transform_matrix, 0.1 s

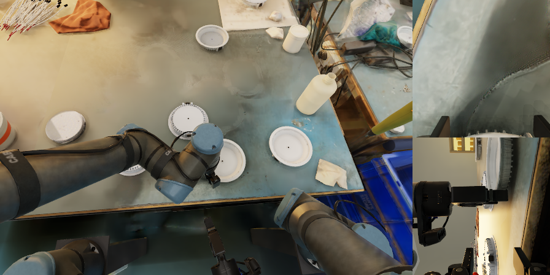R 94 -17 61, 96 27 -10, -9 -3 -100, 46. L 269 -20 11, 1 1 -100, 90 44 1, 87. Camera 82 22 731, 41 -8 -91, -8 -100 5
right matrix: 0.267 -0.092 0.959 0.094 -0.964 -0.029 0.265 -0.017 0.003 -0.995 -0.096 0.061; gripper: 0.046
left matrix: -0.443 0.897 0.005 0.269 0.897 0.443 0.007 -0.020 0.004 0.008 -1.000 0.011; gripper: 0.087

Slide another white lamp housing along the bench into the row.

left matrix: -0.442 0.897 0.006 0.275 0.897 0.442 0.008 -0.033 0.004 0.009 -1.000 0.017
